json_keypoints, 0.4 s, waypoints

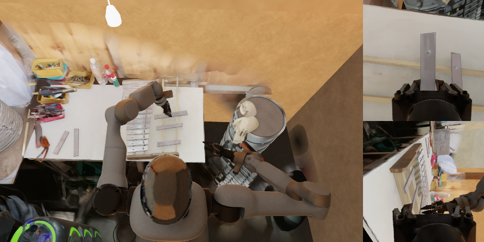R 369 -182 181, 43 87 -25, 9 23 97, 74. L 632 33 86, 3 -31 -95, -99 -14 1, 34. Camera -115 -30 1385, 47 -1 -88, 2 -100 2
{"right": {"points": [316.4, -285.5, 210.6, 364.2, -192.5, 135.3, 372.8, -170.7, 226.1]}, "left": {"points": [627.9, 69.7, 199.7, 605.3, 29.3, 85.8, 658.7, 37.0, 85.3]}}

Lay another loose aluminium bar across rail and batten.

{"right": {"points": [316.4, -285.2, 210.9, 364.2, -192.5, 134.9, 373.0, -170.4, 226.8]}, "left": {"points": [633.9, 71.6, 187.6, 630.0, 33.7, 73.4, 649.8, 36.7, 73.5]}}
